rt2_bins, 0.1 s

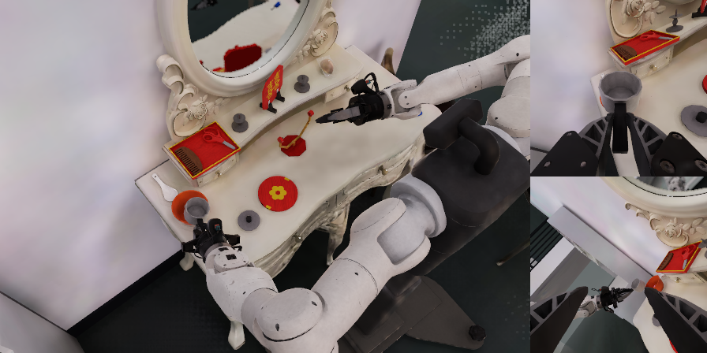R 358 6 410, 32 94 9, 59 -12 -80, 74. L 382 424 262, 81 -20 -55, -39 -88 -26, 16. Camera -124 614 1357, 41 -33 -85, -63 -77 0

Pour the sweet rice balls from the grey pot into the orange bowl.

0 128 128 128 128 128 128 23 124 126 127 122 128 133 255
